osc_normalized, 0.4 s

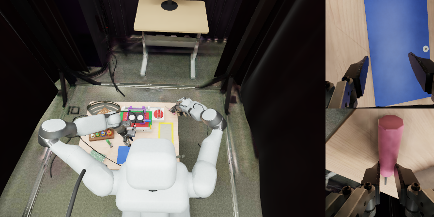R 677 -98 16, 35 40 -85, -75 66 0, 20. L 328 192 97, -20 -27 -94, -98 -3 22, 51. Camera -104 -27 1366, 51 0 -86, 3 -100 2

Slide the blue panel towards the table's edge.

[0.001, 0.003, 0.014, 0.003, 0.000, -0.004, 0.88, -0.001, -0.004, -0.270, -0.001, 0.001, 0.001, 0.01]
